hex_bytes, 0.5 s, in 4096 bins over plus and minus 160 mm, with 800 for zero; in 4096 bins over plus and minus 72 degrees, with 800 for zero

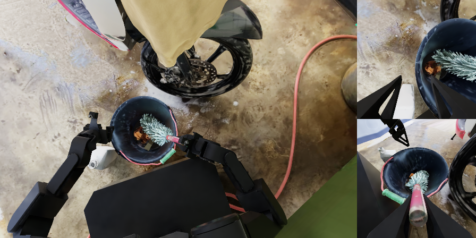R -7 860 35, -77 58 28, 36 2 93, 23. L -334 908 97, 18 86 48, 98 -11 -16, 61. Camera 1155, -1 99 15, 100 1 0

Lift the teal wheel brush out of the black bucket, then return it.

9C98A46338B07A87B7FFF80B8387FC7FD7E581960D
